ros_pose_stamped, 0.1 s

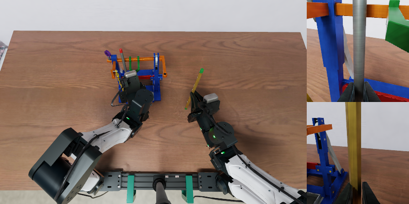R 307 -121 191, 95 31 -6, 31 -95 -6, 11. L 391 131 155, 92 31 -22, 32 -95 -3, 10. Camera 60 34 796, 34 -1 -94, 0 -100 1
right_pose: {position: {x: 0.3067, y: -0.1214, z: 0.1912}, orientation: {x: -0.723, y: -0.094, z: -0.672, w: 0.129}}
right_gripper: {position: 0.0110}
left_pose: {position: {x: 0.3906, y: 0.1307, z: 0.1548}, orientation: {x: -0.774, y: -0.117, z: -0.613, w: 0.111}}
left_gripper: {position: 0.0096}

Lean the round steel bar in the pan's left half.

right_pose: {position: {x: 0.3066, y: -0.1215, z: 0.1911}, orientation: {x: -0.723, y: -0.094, z: -0.672, w: 0.129}}
right_gripper: {position: 0.0000}
left_pose: {position: {x: 0.3927, y: 0.1269, z: 0.1447}, orientation: {x: -0.780, y: -0.111, z: -0.606, w: 0.106}}
left_gripper: {position: 0.0000}
